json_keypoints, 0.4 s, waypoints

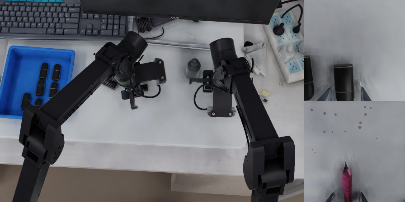R 456 -183 16, 23 2 -97, -7 100 1, 26. L 420 48 20, 6 -23 -97, -97 -23 -1, 31. Camera -1 -39 1110, 33 3 -94, 10 -99 0
{"right": {"points": [427.6, -185.9, 133.0, 457.3, -206.2, 16.3, 454.1, -160.4, 16.5]}, "left": {"points": [412.4, 75.6, 137.0, 395.2, 42.0, 20.2, 445.0, 53.9, 20.7]}}

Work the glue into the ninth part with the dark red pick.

{"right": {"points": [350.7, -210.7, 220.1, 398.2, -252.7, 108.8, 391.9, -163.3, 108.5]}, "left": {"points": [362.3, 118.8, 206.2, 333.8, 69.4, 93.4, 411.1, 87.6, 93.9]}}
